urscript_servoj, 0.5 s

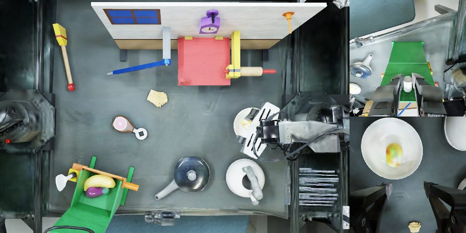R joints 4 -20 51 0 52 -149, -16 -226 94, 0 11 -99, -89 45 5, 51. L joints -59 15 -14 15 104 -132, -300 232 225, 37 -10 -92, 27 96 0, 16. Camera 1 2 868, 2 -2 -100, 1 -100 2
servoj([0.0628, -0.3448, 0.8844, 0.0056, 0.9060, -2.5920]) # right
rq_move(53) # right
servoj([-1.0288, 0.2658, -0.2499, 0.2704, 1.8183, -2.3091]) # left
rq_move(192) # left

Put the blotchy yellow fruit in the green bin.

servoj([0.0298, -0.3389, 0.9555, 0.0120, 0.9241, -2.6148]) # right
rq_move(52) # right
rq_move(201) # left
